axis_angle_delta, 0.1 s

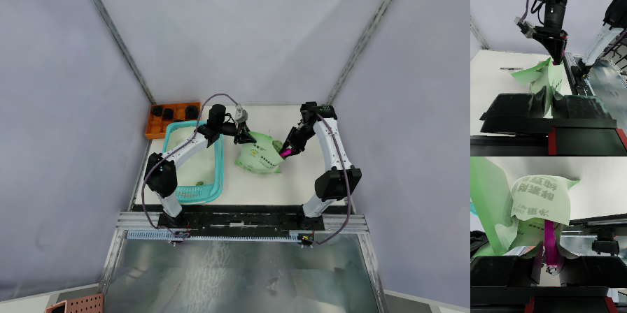R 260 -201 247, 2 40 -92, -48 -80 -35, 26. L 312 -66 280, -12 -98 -13, -98 10 16, 10. Camera -162 -7 970, 49 3 -87, 2 -100 -3

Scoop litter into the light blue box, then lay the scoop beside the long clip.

right position: -0.1 -0.2 0.4; rotation: -0.11 -0.99 -0.02 0.2; gripper: 2.5
left position: 0.5 -0.4 -0.2; rotation: 0.23 -0.86 0.45 2.2; gripper: 0.0
